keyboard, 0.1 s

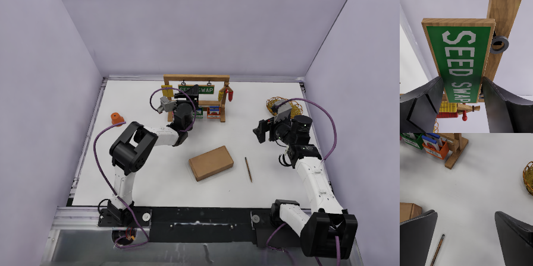R 268 774 476, -39 43 81, 90 0 43, 78. L -15 778 659, 1 0 100, 0 -100 0, 55. Camera 974, 1 87 50, 100 -1 0

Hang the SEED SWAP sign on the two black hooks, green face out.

L> w1 x13
